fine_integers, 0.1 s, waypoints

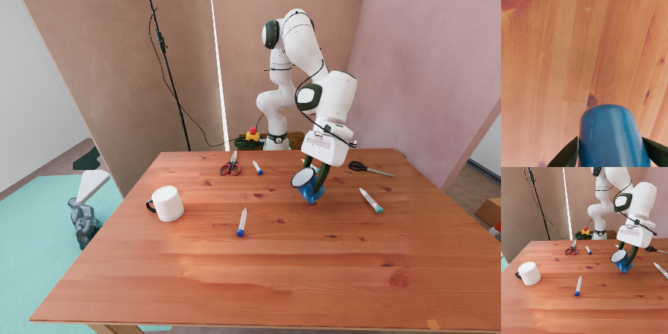R 622 12 81, 32 -26 -91, 95 15 29, 79. Camera 1112 -184 490, -83 1 -55, 3 100 -4
62235,1159,8055,18142,20172,258,7889

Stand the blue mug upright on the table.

61216,2716,7716,15587,20559,-1290,3778
